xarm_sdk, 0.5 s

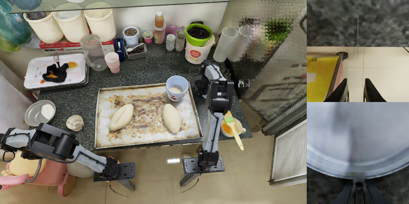R 428 -297 13, 0 1 -100, -96 -29 0, 12. L 94 574 54, -4 -2 -100, 3 -100 2, 18. Camera -177 33 964, 51 -3 -86, -7 -100 -1
right.set_servo_cartesian([427.9, -297.0, 13.1, 180.0, 0.6, -73.1])
right.set_gripper_position(105)
left.set_servo_cartesian([93.5, 573.6, 53.7, 178.9, 2.1, 1.9])
left.set_gripper_position(160)

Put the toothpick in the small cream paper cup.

right.set_servo_cartesian([424.2, -296.9, 10.1, 179.1, 0.8, -73.2])
right.set_gripper_position(0)
left.set_servo_cartesian([103.2, 572.1, 17.5, 179.7, 0.5, -1.2])
left.set_gripper_position(173)
